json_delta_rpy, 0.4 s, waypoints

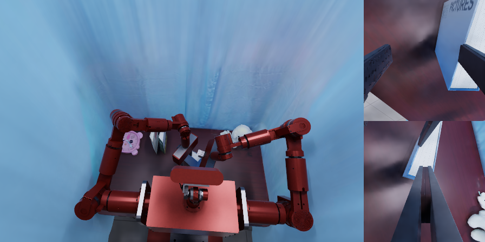R 297 -48 222, 36 27 -89, 91 -31 27, 0. L 294 31 171, -2 -5 -100, 83 -56 1, 73. Camera -140 38 1222, 55 3 -83, 7 -100 1

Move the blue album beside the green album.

{"right": {"position": {"x": -19.2, "y": -18.1, "z": 12.0}, "rotation": {"roll": 0.2, "pitch": 0.1, "yaw": -0.4}}, "left": {"position": {"x": 41.7, "y": -35.4, "z": 12.5}, "rotation": {"roll": 1.6, "pitch": -1.2, "yaw": -6.5}}}
